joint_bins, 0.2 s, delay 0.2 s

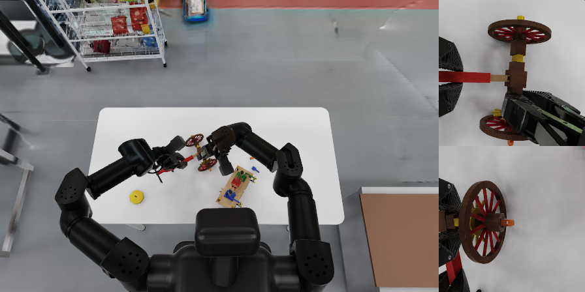R joints -76 -4 87 -51 66 -57 26, 494 95 55, 11 33 -94, -49 84 24, 21. L joints -75 57 -95 -102 63 43 -12, 469 186 53, 25 -39 -89, -84 -55 1, 14. Camera 29 1 1346, 37 1 -93, 1 -100 -1

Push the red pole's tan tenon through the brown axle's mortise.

128 128 128 129 129 127 125 0 129 127 127 132 126 122 122 0
